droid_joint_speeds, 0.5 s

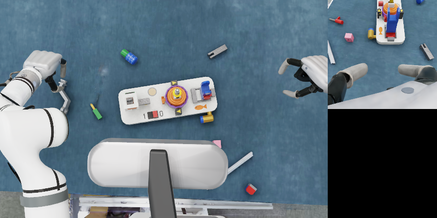R joints 61 -57 -36 -83 -79 66 51, 418 -285 209, -12 72 -68, 99 17 1, 44, tips -3 89 132, -15 127 153, -14 79 81, -30 80 71, -46 83 61. L joints -88 -80 71 -79 57 52 -56, 433 349 123, -31 -35 -89, 95 -4 -31, 33, tips 0 89 126, 20 119 147, 18 80 82, 34 81 71, 54 79 71. Camera 199 41 1120, 15 0 -99, 1 -100 0

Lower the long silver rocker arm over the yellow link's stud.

[-0.01, 0.03, -0.02, 0.06, -0.05, 0.03, 0.09, 0.48, 0.000, 0.000, 0.000, 0.000, 0.000, 0.000, 0.000, 0.000, 0.000, 0.000, 0.000, 0.000, 0.000, 0.000, 0.000, -0.22, -0.15, -0.14, 0.02, -0.40, -0.75, -0.23, 0.69, 0.000, 0.000, 0.000, 0.000, 0.000, 0.000, 0.000, 0.000, 0.000, 0.000, 0.000, 0.000, 0.000, 0.000, 0.000]
